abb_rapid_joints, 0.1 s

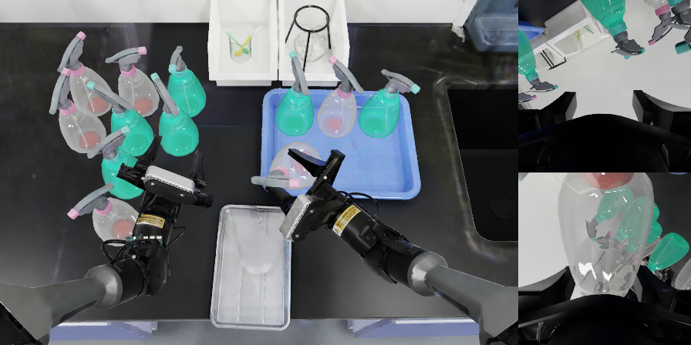R joints 31 90 -30 -17 -46 -33, 330 -46 196, 72 67 -19, -58 43 -69, 62. L joints -39 92 -26 -34 -62 41, 366 141 204, 98 -17 -6, 18 89 43, 64. Camera 5 5 860, 44 -1 -90, 0 -100 1
T_ROB_R: MoveAbsJ [31.3,89.8,-30.0,-17.1,-45.9,-33.5], vmax, fine, tool0;
T_ROB_R: g_MoveTo 61.9;
T_ROB_L: MoveAbsJ [-38.6,92.2,-26.2,-33.8,-61.5,40.7], vmax, fine, tool0;
T_ROB_L: g_MoveTo 64.2;

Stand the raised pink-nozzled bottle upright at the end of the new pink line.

T_ROB_R: MoveAbsJ [31.4,84.1,-27.5,-28.5,-45.1,-40.5], vmax, fine, tool0;
T_ROB_R: g_MoveTo 20.6;
T_ROB_L: MoveAbsJ [-32.5,84.2,-17.9,-13.0,-60.9,43.1], vmax, fine, tool0;
T_ROB_L: g_MoveTo 64.0;
